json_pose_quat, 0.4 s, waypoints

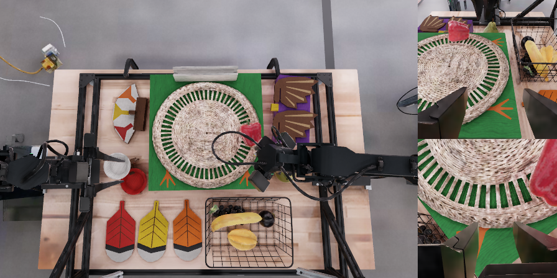R 28 -155 190, 6 42 -91, 75 -62 -24, 27. L -2 221 306, 0 -87 -49, -100 0 -1, 45. Camera -2 -3 920, 13 -1 -99, 0 -100 1
{"right": {"position": [0.028, -0.155, 0.190], "rotation": [0.185, -0.892, -0.396, -0.114], "gripper": 0.027}, "left": {"position": [-0.002, 0.221, 0.306], "rotation": [0.354, 0.609, -0.613, 0.358], "gripper": 0.045}}

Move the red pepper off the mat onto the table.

{"right": {"position": [0.074, -0.166, 0.203], "rotation": [0.161, -0.943, -0.265, -0.122]}, "left": {"position": [-0.002, 0.221, 0.305], "rotation": [0.348, 0.611, -0.612, 0.362], "gripper": 0.046}}
